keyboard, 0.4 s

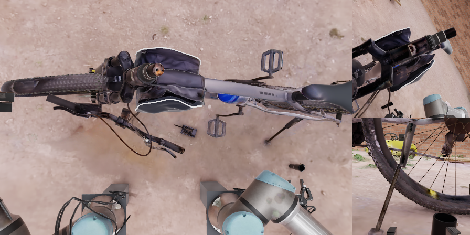R 662 1488 -235, -5 16 99, 99 -8 6, 54. L -348 724 73, 93 36 -1, 31 -82 -48, 54. Camera 1610, 5 100 5, 100 -5 0

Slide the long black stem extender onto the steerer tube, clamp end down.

R> d6 f14 s6 i1 e2 j1 x1
